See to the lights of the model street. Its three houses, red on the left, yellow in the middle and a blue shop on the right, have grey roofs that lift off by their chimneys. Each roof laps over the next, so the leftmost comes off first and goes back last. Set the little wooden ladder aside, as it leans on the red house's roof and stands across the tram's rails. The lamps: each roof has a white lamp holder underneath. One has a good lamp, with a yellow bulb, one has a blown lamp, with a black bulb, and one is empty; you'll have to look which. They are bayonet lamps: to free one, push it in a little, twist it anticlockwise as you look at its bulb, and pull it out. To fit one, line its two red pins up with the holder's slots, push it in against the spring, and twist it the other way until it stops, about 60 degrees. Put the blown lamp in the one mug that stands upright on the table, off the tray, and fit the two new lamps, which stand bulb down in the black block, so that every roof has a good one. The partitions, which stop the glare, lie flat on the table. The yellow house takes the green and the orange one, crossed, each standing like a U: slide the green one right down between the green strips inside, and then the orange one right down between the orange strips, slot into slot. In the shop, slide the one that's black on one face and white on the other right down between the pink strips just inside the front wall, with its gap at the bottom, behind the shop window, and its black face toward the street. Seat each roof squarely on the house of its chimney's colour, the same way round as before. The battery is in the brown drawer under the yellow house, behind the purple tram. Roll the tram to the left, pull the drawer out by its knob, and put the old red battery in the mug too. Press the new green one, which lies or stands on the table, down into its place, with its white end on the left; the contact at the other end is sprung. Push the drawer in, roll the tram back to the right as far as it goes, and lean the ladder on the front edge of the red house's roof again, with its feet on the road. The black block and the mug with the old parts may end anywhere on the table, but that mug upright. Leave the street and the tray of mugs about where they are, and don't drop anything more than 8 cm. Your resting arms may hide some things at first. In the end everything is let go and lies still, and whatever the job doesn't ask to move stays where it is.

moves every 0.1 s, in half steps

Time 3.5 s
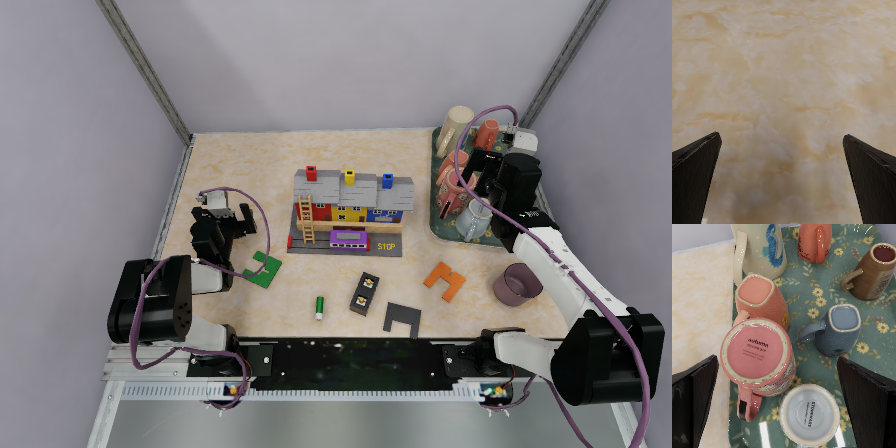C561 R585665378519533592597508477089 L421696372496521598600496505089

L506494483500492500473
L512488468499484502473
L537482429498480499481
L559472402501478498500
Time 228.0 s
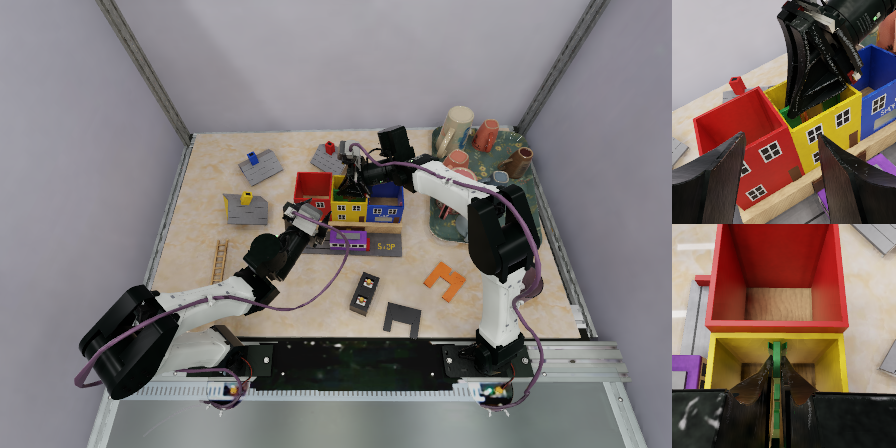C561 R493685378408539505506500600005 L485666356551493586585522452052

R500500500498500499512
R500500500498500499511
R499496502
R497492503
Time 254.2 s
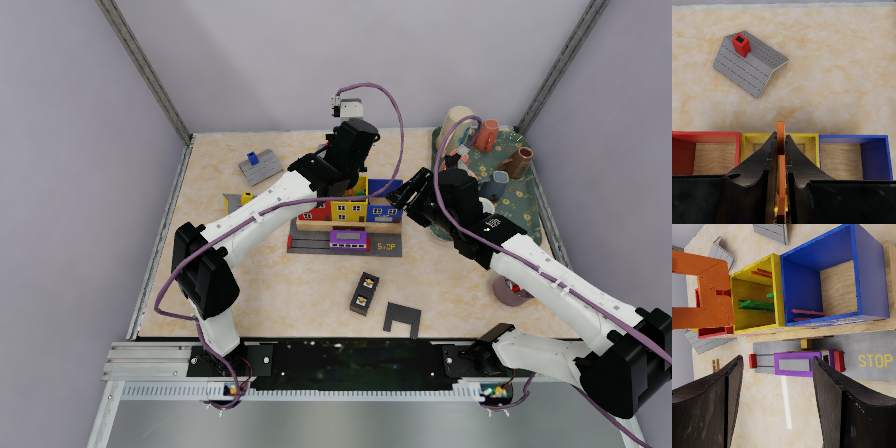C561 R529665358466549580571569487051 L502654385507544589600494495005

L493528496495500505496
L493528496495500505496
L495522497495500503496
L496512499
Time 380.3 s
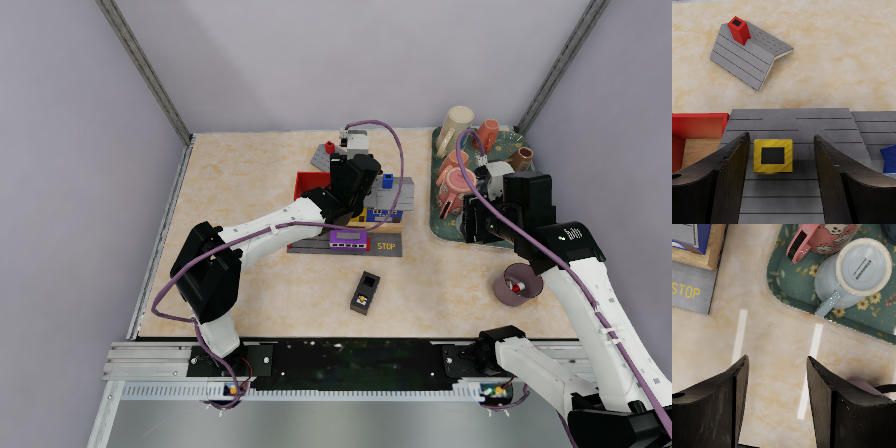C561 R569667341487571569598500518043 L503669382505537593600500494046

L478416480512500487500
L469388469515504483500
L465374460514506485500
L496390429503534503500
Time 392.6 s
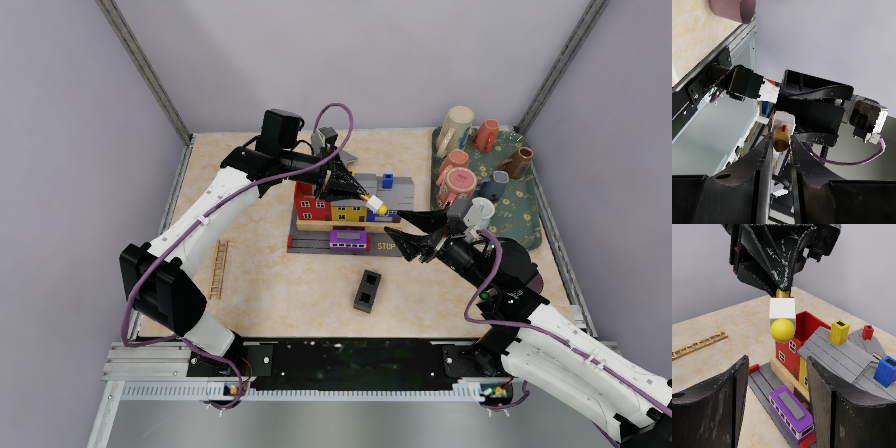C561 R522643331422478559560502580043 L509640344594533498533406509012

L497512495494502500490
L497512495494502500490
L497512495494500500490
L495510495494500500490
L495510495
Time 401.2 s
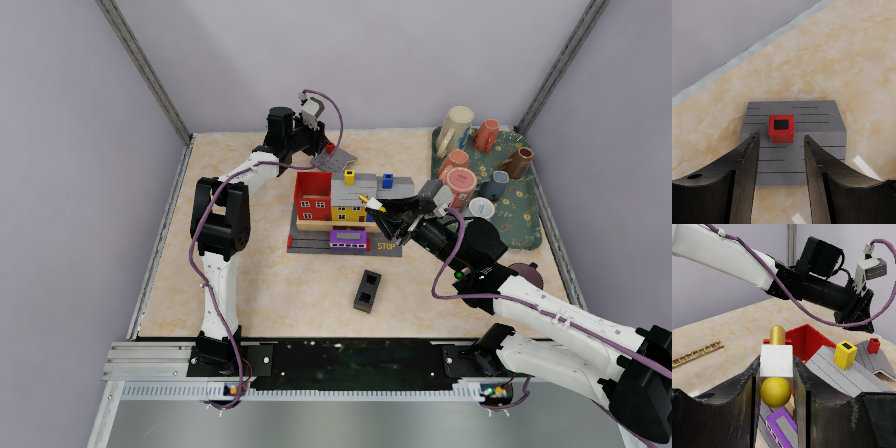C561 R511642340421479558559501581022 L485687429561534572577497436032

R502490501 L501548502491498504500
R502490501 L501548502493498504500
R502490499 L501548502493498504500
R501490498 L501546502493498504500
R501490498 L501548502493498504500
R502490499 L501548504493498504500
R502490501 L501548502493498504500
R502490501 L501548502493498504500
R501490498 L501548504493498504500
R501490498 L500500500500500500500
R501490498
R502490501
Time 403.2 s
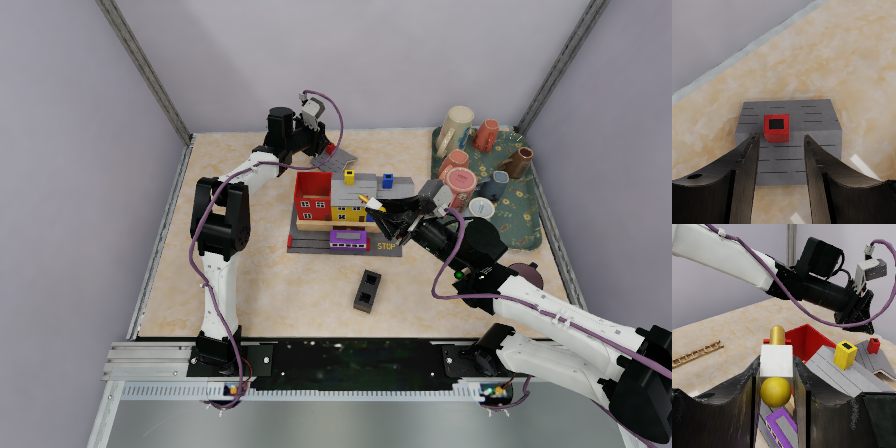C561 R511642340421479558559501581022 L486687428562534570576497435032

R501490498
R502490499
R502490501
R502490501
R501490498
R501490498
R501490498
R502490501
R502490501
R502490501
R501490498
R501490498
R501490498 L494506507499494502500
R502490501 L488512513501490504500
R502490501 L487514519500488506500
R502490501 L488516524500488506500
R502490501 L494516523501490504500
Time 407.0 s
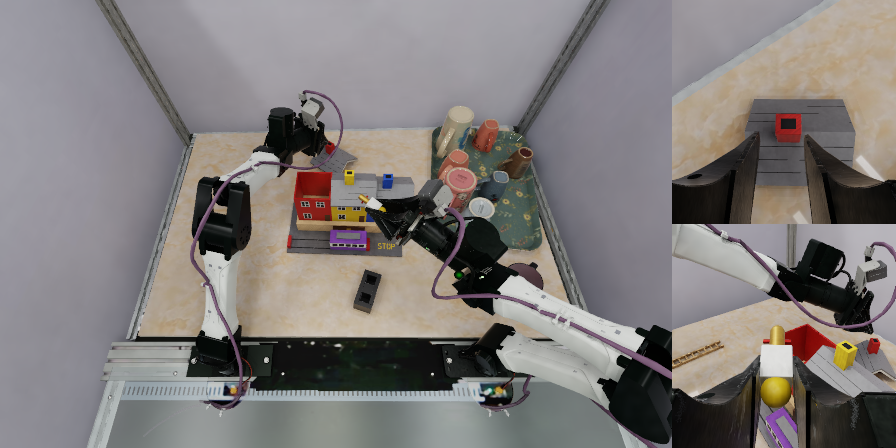C561 R511642340421479558559501581022 L484689430559535573578498438032

R502490501 L508536494493504502500
R501490498 L508530494494504500500
R502490499 L508528494494504500500
R501490498 L508528494494504500500
R501490498 L508528494494504500500
R501490498 L508528494494504500500
R502490501 L508530494494504500500
R502490501 L508528494493502502500
R502490501 L508528494493502502500
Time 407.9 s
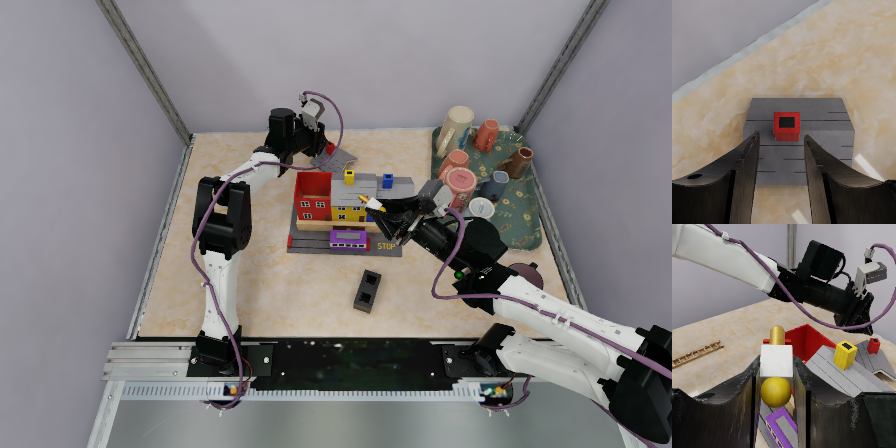C561 R511642340421479558559501581022 L484689430559536572578498438032

R501490498 L507530496493502502500
R502490499 L507528496
R501490498 L507526496
R502490501 L507526496
R501490498 L507526498
R502490501 L507526498
R501490498 L507526496
R502490501 L507526496
R501490498 L507524498
R501490498 L507526498
R501490498 L507526498
R502490501 L507524498
R502490501 L507526498
R501490498 L507524496
R501490498 L507524496
R501490498 L507524498
R502490501 L507526498
R501490498 L507524498
R502490501 L507524498
R501490498 L507524498
R502490501 L507524498
R501490498 L507524498
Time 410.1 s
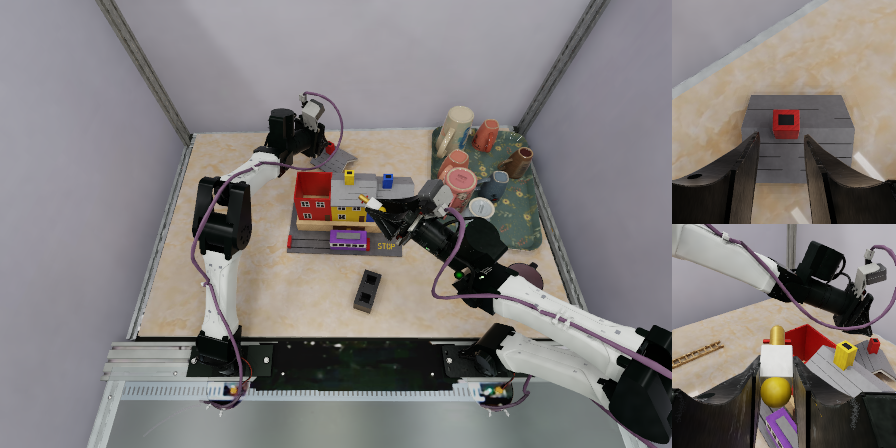C561 R511642340421479558559501581022 L484690430559537572578497438032

R502490501 L507522498
R501492498 L505516497
R501490498 L504504499
R501490498 L502494501
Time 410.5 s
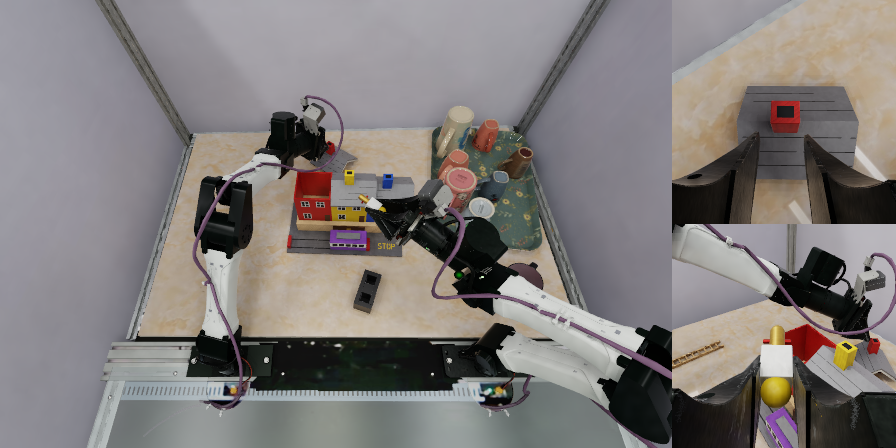C561 R511642340421479558559501581022 L484694429559539571578496438032

R502490501 L502492501
R502490501 L501492502
R502490501 L501492502
R501490498 L502492501
R501490498 L504492501
R501490498 L504492501
R502490501 L502492501
R502490501 L501492502
R502490501 L518476517513502497518
R501490498 L533460533522500495518
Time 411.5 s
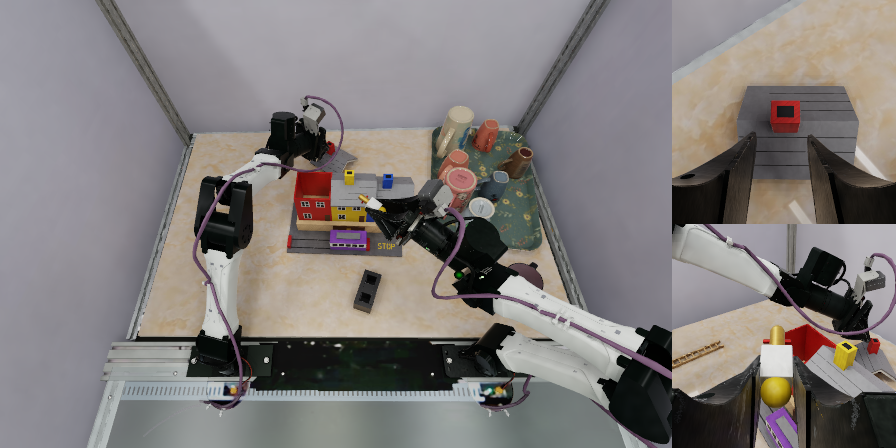C561 R511642340421479558559501581022 L484694429559539571578496438036

R501490498 L546474539522500495513
R501490498 L558484540522500495500
R502490501 L549494535517498498500
R502490501 L535500534513496497500
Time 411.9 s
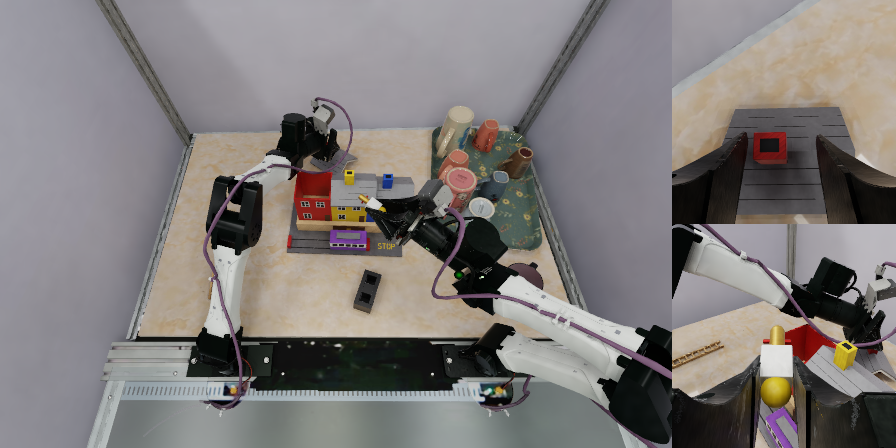C561 R511642340421479558559501581022 L492698433560536571577499436049

R501490498 L519494532513494497500
R501490498 L509484529513494497500
R502490501 L492498514502496499500
R502490501 L479516503494498498500
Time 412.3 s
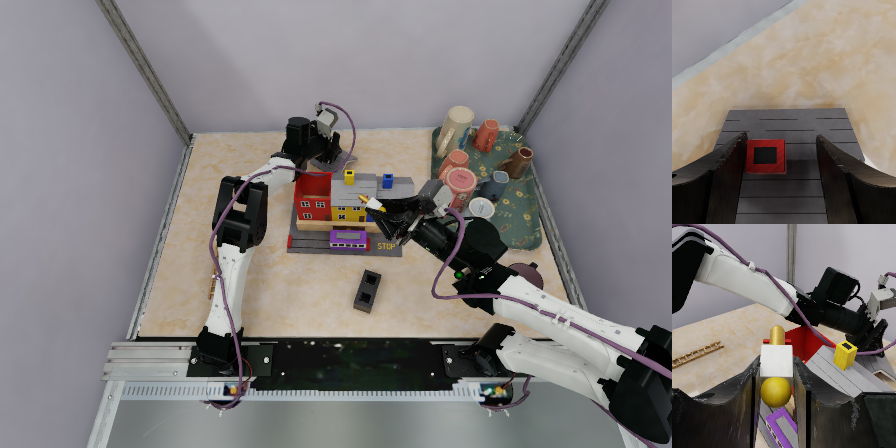C561 R511642340421479558559501581022 L492702435560537571577499436049

R501490498 L479512501494498498500
R501490498 L485508500
R501490498 L487506501
R502490501 L489504501
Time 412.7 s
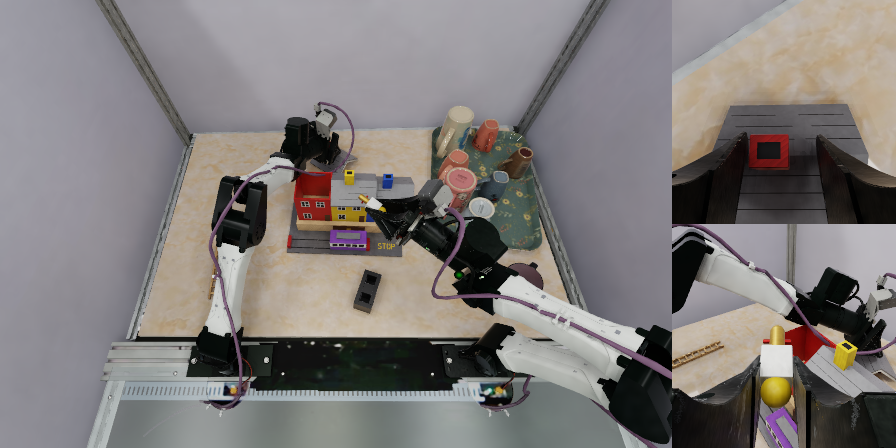C561 R511642340421479558559501581022 L492703435560538571577498436049

R501490498 L491502502
R502490501 L492504500
R501490498 L492504500
R501490498 L492504500
R501490498 L491502502
R502490501 L492504500
R502490501 L492504500
R502492501 L491504502
R501490498 L491502502
R501490498 L491504502
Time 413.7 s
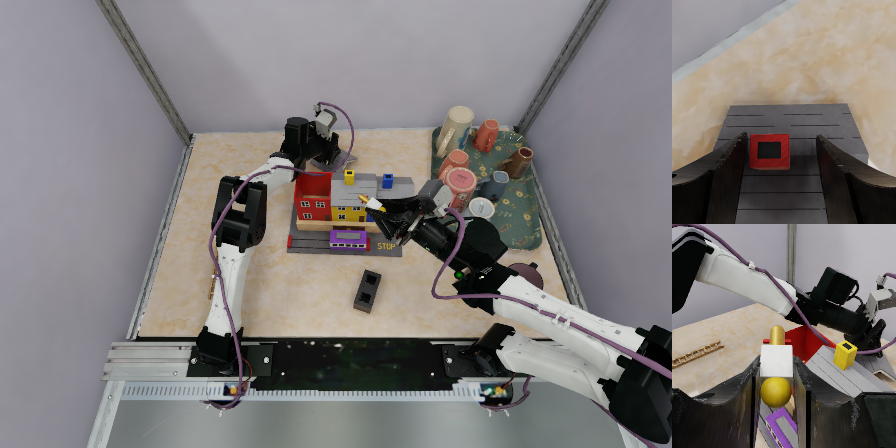C561 R511642340421479558559501581022 L492703435560538571577498436049

R515474500503508495490 L492504500499498498460
R532460504507518487490 L494504500499498498460
R550460507502530478490 L491504502499498498462
R562472510493536469490 L494504500498498499477
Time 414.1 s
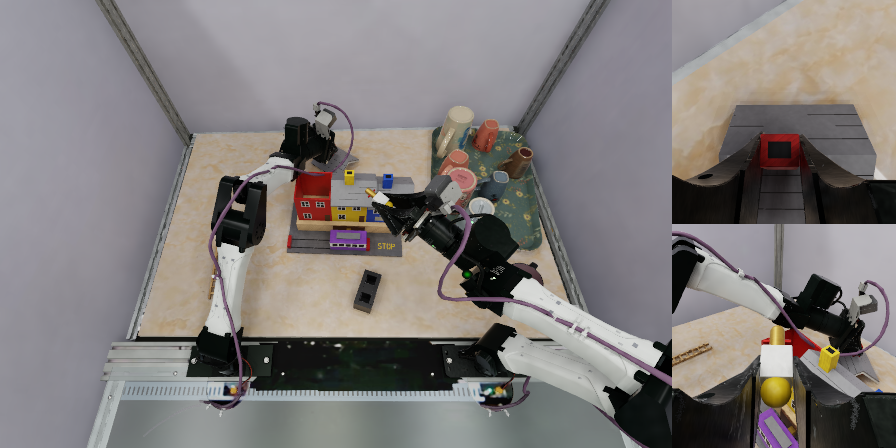C561 R516635340425479563565497576022 L491702435560538571577497436024

R559480511486540467490 L494504500498498499477
R554490514482540466490 L494504500498498499477
R519504530483530471490 L493462502505498497490
R491514543485518478490 L493420504514498495490
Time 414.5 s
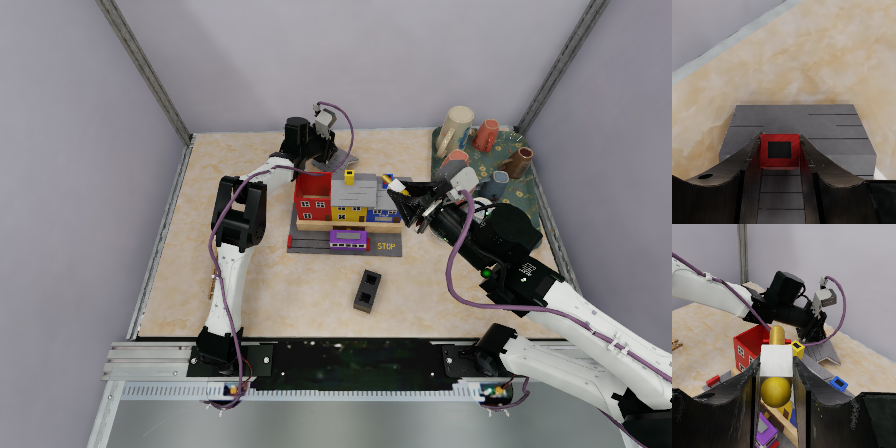C561 R521627340433487573574493567022 L491702435560538571577497436024

R478512544493510488490 L494386500517498492490
R474504537499506496490 L492354498519498490490
R486498523 L500298494514496477490
R497476512507504504490 L507242496512494462490
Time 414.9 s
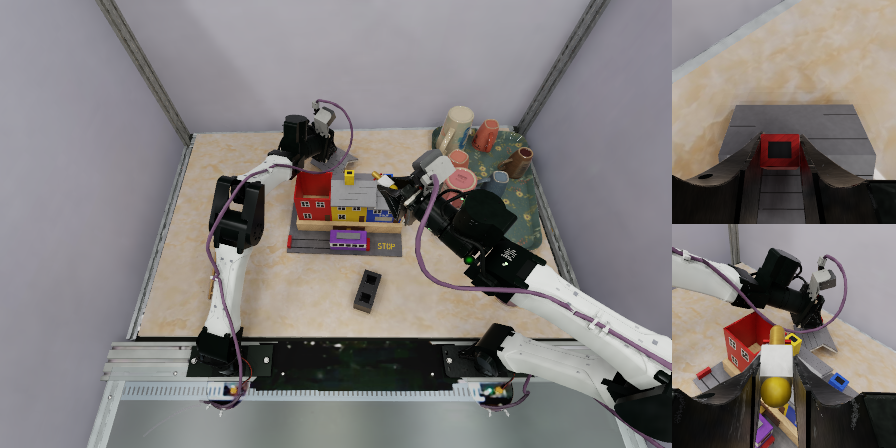C561 R517632346435496576576491565022 L491699433560539570577494437024

R498500506497502503490 L518202488501494447490
R497534503486502498490 L525174482496496437490
R499536502486502498490 L524170457489498429490
R499532502488502499490 L522184431484502428490
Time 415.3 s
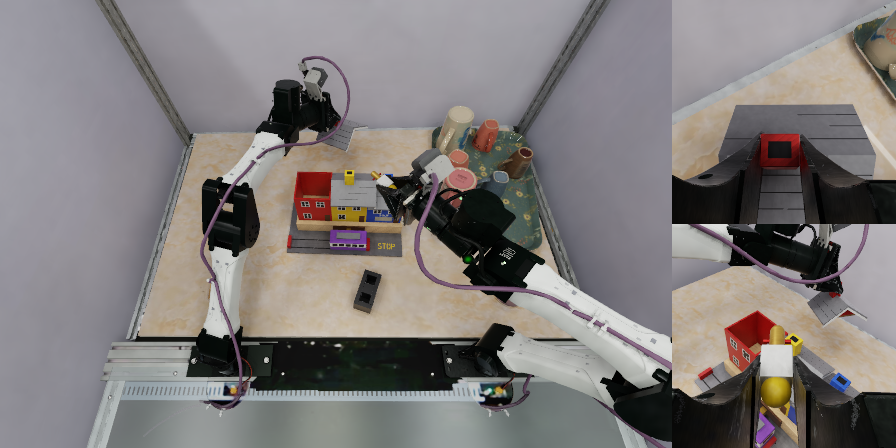C561 R517632347435497576576493565022 L495666433566528570575472441024

R501528502490502497490 L517202403475506421490
R499524502492502498490 L517208387472510416490
R499524502492502498490 L513230363466516409490
R499524502492502498490 L510244341463522402490
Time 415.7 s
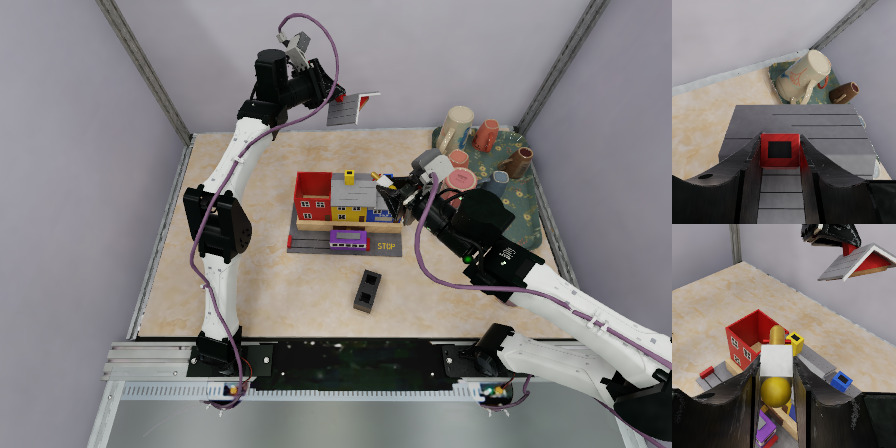C561 R517633347435497576576493565022 L498637422574516565558437449024

R501524502494502498490 L500286316460528401490
R501524502494502498490 L495320303458532400490
R499524502494502498490 L486380298455536410490
R499524502494502498490 L481424301457536417490
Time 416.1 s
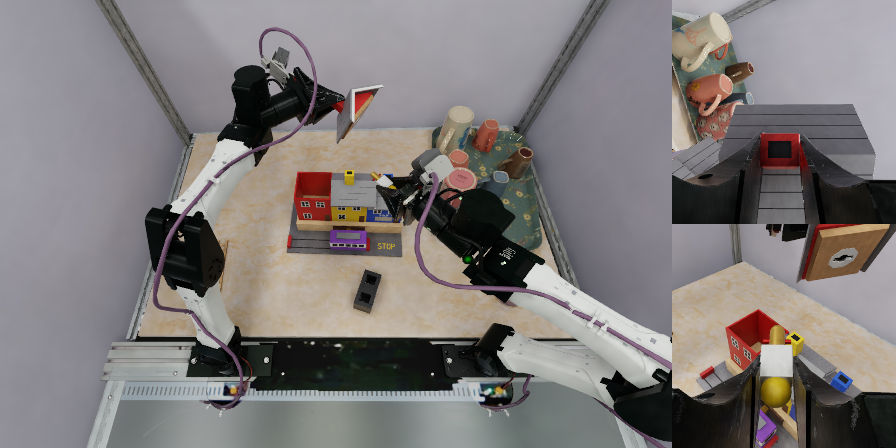C561 R517633347435497576576493565022 L498627396584503554522407472024

R499524502494502498490 L480468313460534432490
R501524502494502498490 L483496326461532442490
R501524502494502498490 L511482360479528462490
R501522502494502498490 L538464386496526474490
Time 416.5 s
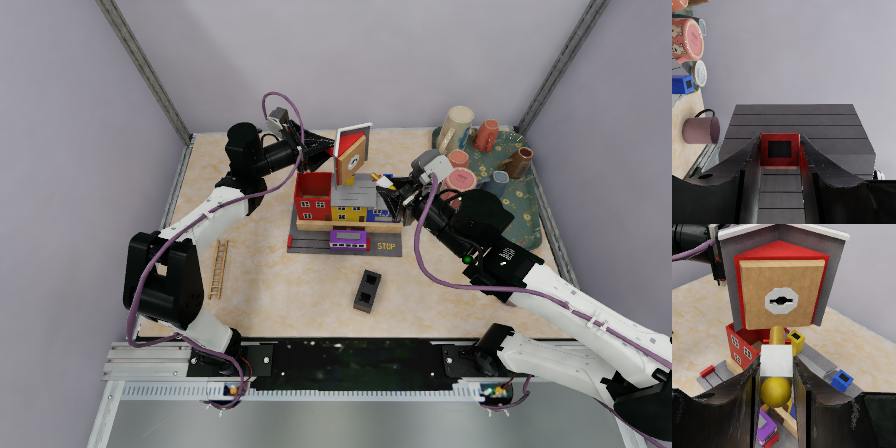C561 R517633347435498576576494565022 L496638374590499544499400500024

R499520502 L543438420513520483490
R499518502 L540434434518516488490
R501518502 L509462471514506495490
R501518502 L489492503508496500490
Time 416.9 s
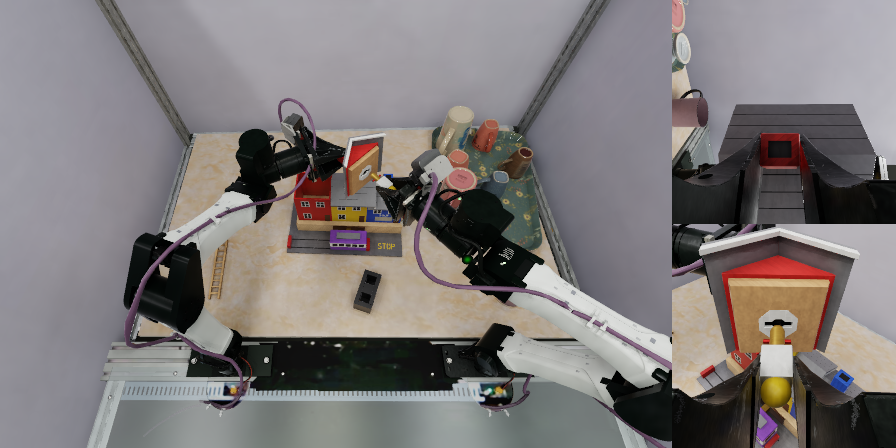C561 R517633347435498576576494565022 L503637368593497537496400500024

R501518502 L484492506506494500490
R499518502 L486490505506494500490
R499518502 L491490502506496500490
R499518502 L494488498506498500490
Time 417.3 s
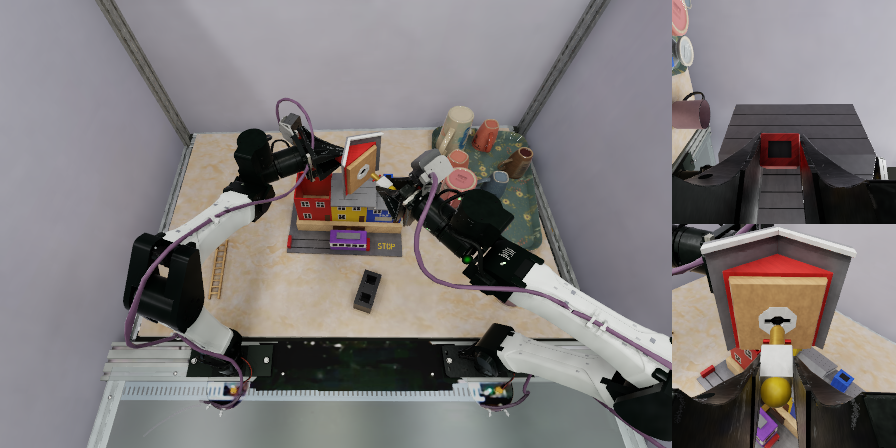C561 R517633347435498576576494565022 L501638369593497538497400500024

R501518502 L497486497506498500490
R501518502 L497486497506498500490
R501518502 L495486497507498498490
R500518500 L494484498509498498490
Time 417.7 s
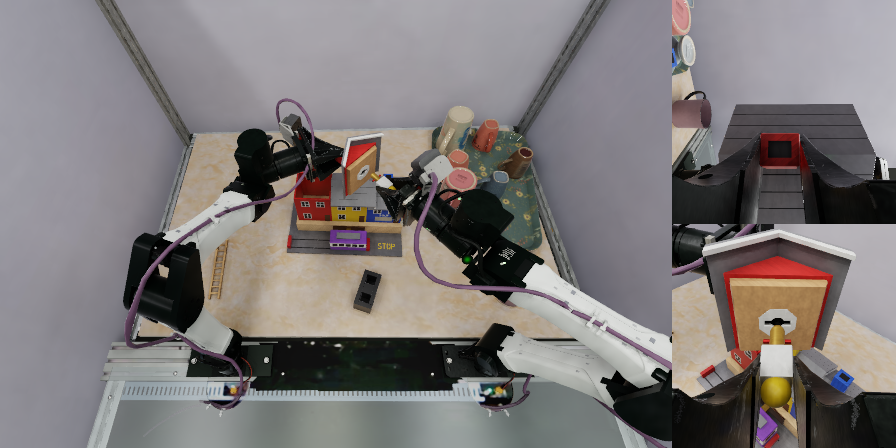C561 R517633347435498576576494565022 L501638369593498538498400501024

R500518500 L495482497509498498490
R500518500 L495482497509498498490
R501518502 L495482497509498498490
R501518502 L495482497509498498490
R501518502 L495482497509498498490
R496502507497496503490 L497486497507498498490
R492486514499490510490 L499492498502500499490
R491478520501490513490 L501494498
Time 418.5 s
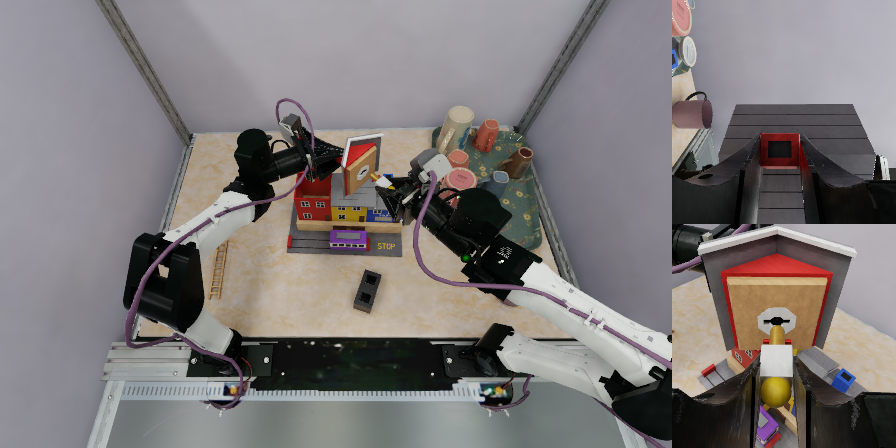C561 R517635348434499576575496565022 L501638369593498538498400500024

R492464523504492516490 L501496498500500500490
R490488508498496508490
R487516495494498500490
R490512491
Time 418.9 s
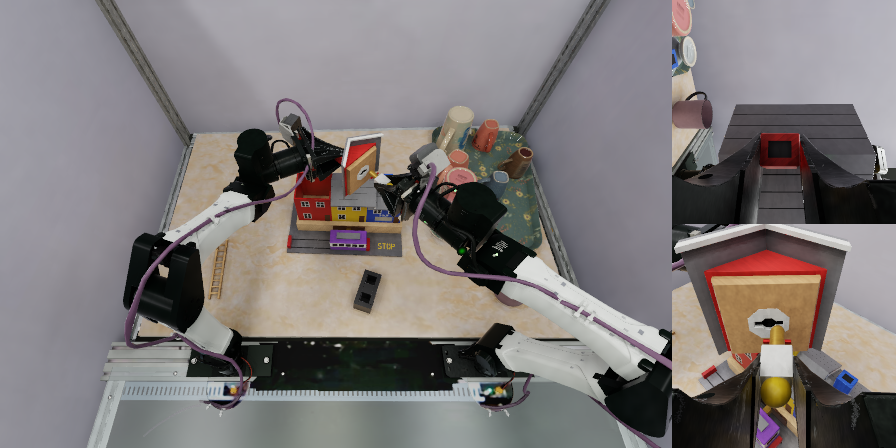C561 R516636350434500575575498566022 L501638369593498538498400500024

R493510494
R495510495
R499510498 L501496498
R497510497 L501496498
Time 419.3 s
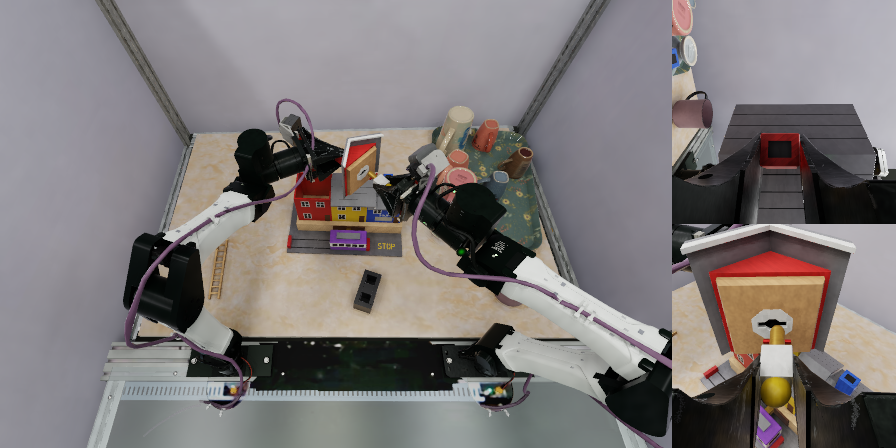C561 R516636350434500575575499566022 L501639369593499538498400501024

R497510497 L501494498
R497510497 L501494498
R497510497 L501494498
R497510497 L501494498
R499510498 L501494498
R499508498 L501494498
R500508500 L501494498
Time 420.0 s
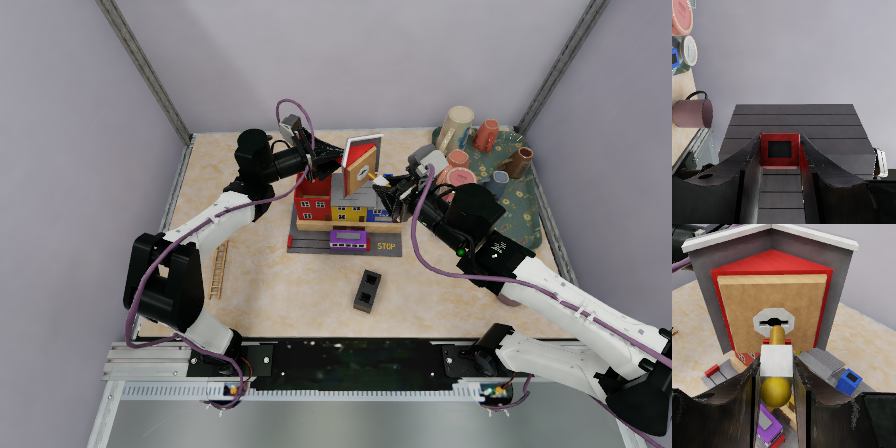C561 R515637350434500575575499566022 L501639369593499538498400501024

R500506500 L501494498
R500506500 L501494498
R500506500 L500494500
R500506500 L500494500
R500506500 L501494498
R500506500 L501494498
R500506500 L501496498
R500504500 L500494500
L500494500
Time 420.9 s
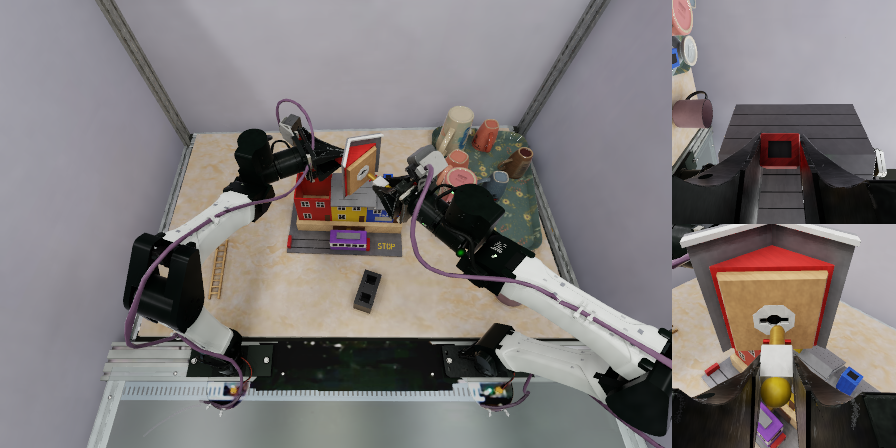C561 R515637350434501575575499566022 L501639369593499538498400501024

L501494498
L501494498
L501494498
R498502499 L500498500
R498502499498498499490 L500500500
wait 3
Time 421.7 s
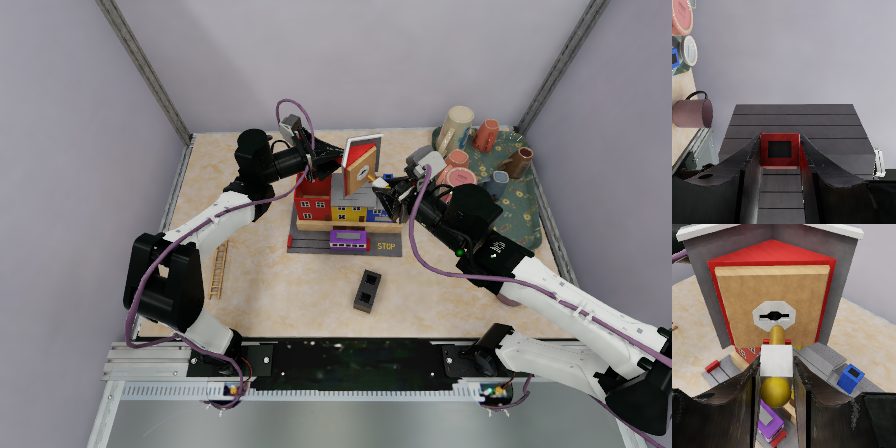C561 R515638350434503575575499566022 L501639369593499538498400501024

R498496499
R498494499
R500494500
R500494500
R500494500
R500494500
R500494500
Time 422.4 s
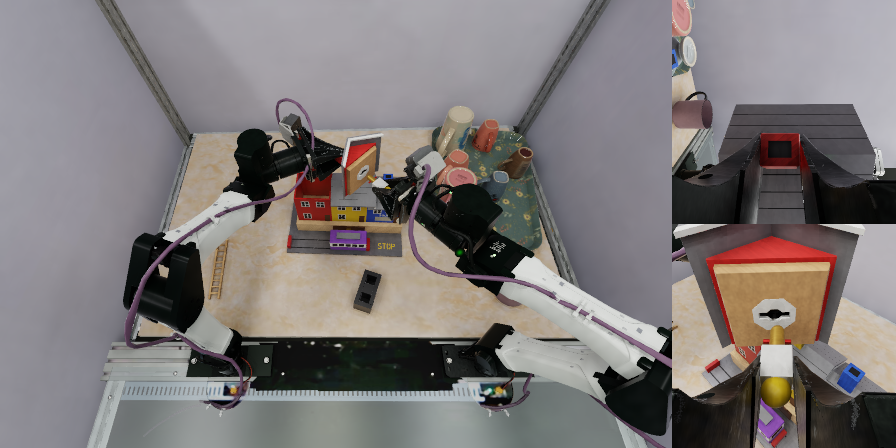C561 R515639350434503575575500566022 L501638369593498538498400500024

R500494500
R500494500
R500494500
R500494500
R500494500
R498494499
R499494498
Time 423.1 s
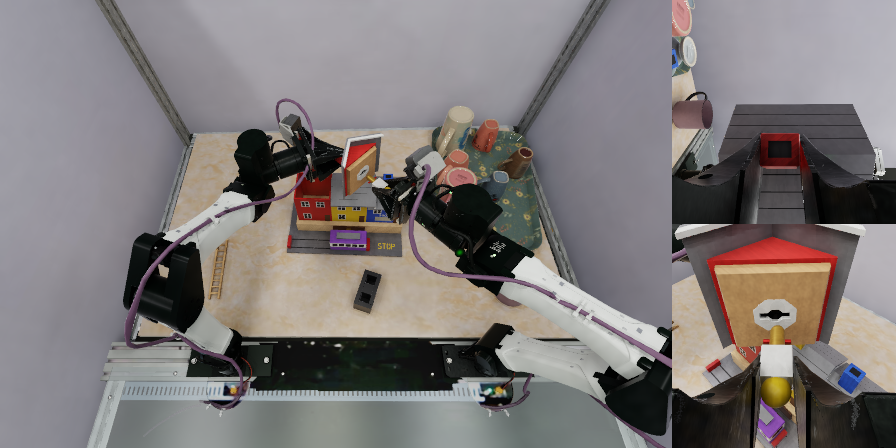C561 R515639349433503575575500567022 L501638369593498538498400500024

R499494498
R500494500
R500494500
R500494500
R498494499
R500494500
R500494500
R500494500
R500494500
R499494498
R498492499
R498488499
R502488501
R500488500
R500488500
R500488500
R502488501
R502488501
R500488500
R500488500
R500488500
R500488500
R500488500
R500488500
R502488501
R502488501
R500488500
R500488500
R500488500
R502488501
R500490500
R500490500504498501490
R500490500
R500490500
R498490499
R500490500
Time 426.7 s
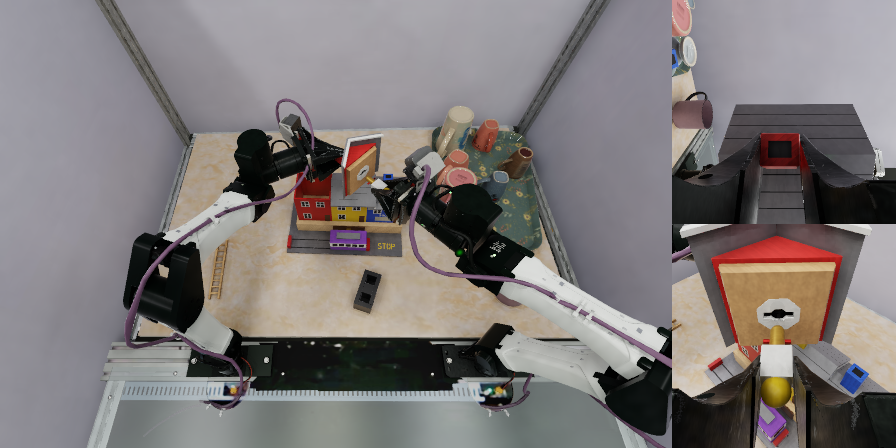C561 R515639349432503574574500568022 L501638369593498538498400500024

R500490500
R499490502
R499490502
R499490502
R499490502
R499492502
R499490502
R499490502
R499492502
R501492502
R499492502
R499492502
R501492502
R501490502
R503492503504502501490
R503492505
R503492505
R503492505
R503492503
R503492503
R503494503
R503494503
R503494503
R503494503
R503494503
R503496503
R503496503
R501498502
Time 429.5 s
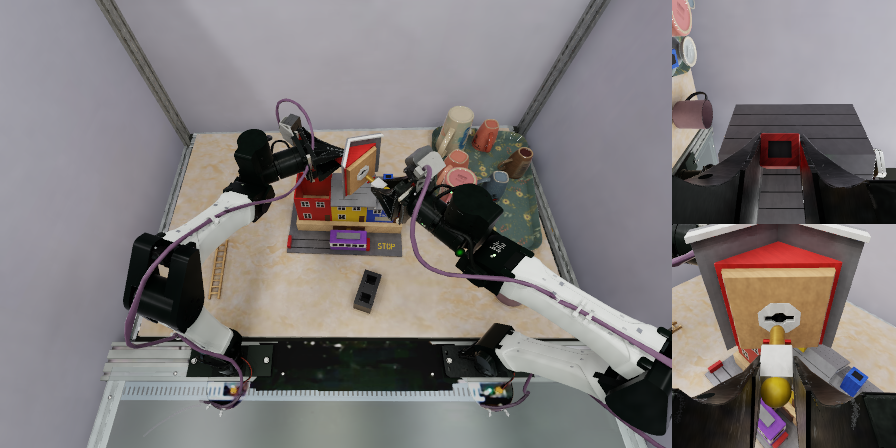C561 R515638349432502574574499568022 L501638369593498538498400500024

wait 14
L513500489500504500490
L526498478500508500490
L532500473500510500490
L535498470500512500490
